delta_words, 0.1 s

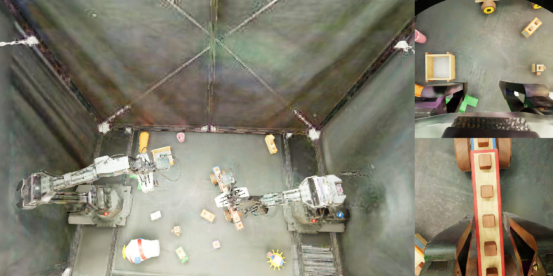R 109 1174 280, -16 88 45, 94 0 33, 31. L -207 1016 309, 29 95 9, 26 2 -97, 51. Camera 1244, 1 90 44, 100 -2 0

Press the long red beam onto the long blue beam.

R right 5 down 9 near 4 tipnear 1 tipright 1 close 31 L right 0 open 1
